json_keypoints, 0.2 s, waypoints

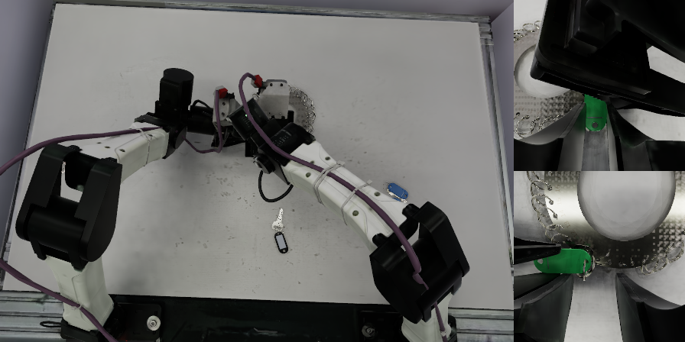R 394 -5 31, 53 -1 -85, 0 -100 1, 40. L 414 34 41, -1 -97 -24, -100 0 3, 21. Camera 158 17 767, 22 0 -97, 4 -100 1
{"right": {"points": [330.3, -3.1, 132.3, 394.4, 25.5, 30.4, 394.4, -34.5, 31.3]}, "left": {"points": [414.5, 150.7, 70.6, 393.1, 34.4, 41.8, 434.1, 34.3, 40.7]}}

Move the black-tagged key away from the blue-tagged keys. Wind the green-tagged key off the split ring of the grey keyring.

{"right": {"points": [331.9, -1.5, 129.3, 396.3, 28.0, 27.7, 396.4, -33.3, 28.4]}, "left": {"points": [415.1, 151.5, 75.4, 406.5, 35.1, 45.5, 426.5, 35.4, 45.2]}}
